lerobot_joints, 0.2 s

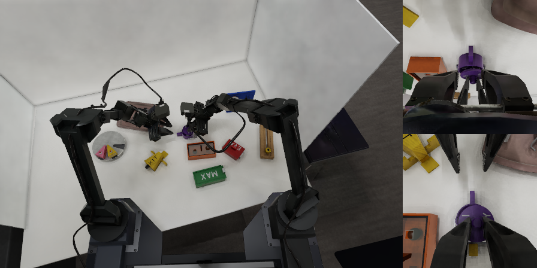R joints 27 39 5 55 42 -107, 391 39 51, -4 61 -79, 100 6 0, 12. L joints -5 28 26 118 -48 -52, 379 123 68, 4 -66 -75, 100 7 0, 30. Camera -118 6 942, 47 -2 -88, -5 -100 -1
{"right_j1.pos": 26.9, "right_j2.pos": 39.3, "right_j3.pos": 5.4, "right_j4.pos": 54.7, "right_j5.pos": 42.2, "right_j6.pos": -107.0, "right_grip.pos": 18, "left_j1.pos": -5.2, "left_j2.pos": 27.7, "left_j3.pos": 26.0, "left_j4.pos": 117.9, "left_j5.pos": -47.8, "left_j6.pos": -52.2, "left_grip.pos": 44}

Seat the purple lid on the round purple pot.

{"right_j1.pos": 27.6, "right_j2.pos": 38.5, "right_j3.pos": 6.0, "right_j4.pos": 54.5, "right_j5.pos": 42.2, "right_j6.pos": -107.0, "right_grip.pos": 4, "left_j1.pos": -5.2, "left_j2.pos": 27.7, "left_j3.pos": 26.0, "left_j4.pos": 117.9, "left_j5.pos": -47.8, "left_j6.pos": -52.2, "left_grip.pos": 44}
